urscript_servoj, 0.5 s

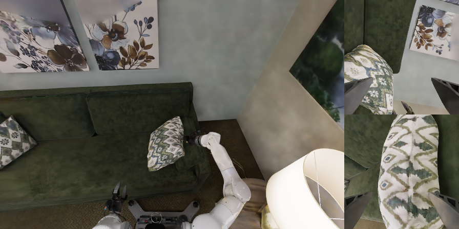R joints -26 -42 32 -70 129 54 -24, 610 -161 384, 44 57 -70, 1 -78 -63, 86. L joints 149 -86 -104 -115 -106 22 -34, 292 254 322, 100 -9 3, -1 21 98, 86. Camera -50 -40 1470, 65 -2 -76, 1 -100 3
servoj([-0.4493, -0.7384, 0.5575, -1.2246, 2.2558, 0.9354, -0.4218]) # right
rq_move(1) # right
servoj([2.5966, -1.5020, -1.8195, -2.0150, -1.8538, 0.3853, -0.5871]) # left
rq_move(1) # left

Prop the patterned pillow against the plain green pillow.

servoj([-0.4492, -0.7195, 0.5575, -1.2361, 2.2616, 0.9385, -0.4390]) # right
rq_move(0) # right
servoj([2.6044, -1.5019, -1.8243, -2.0109, -1.8539, 0.3805, -0.5670]) # left
rq_move(0) # left
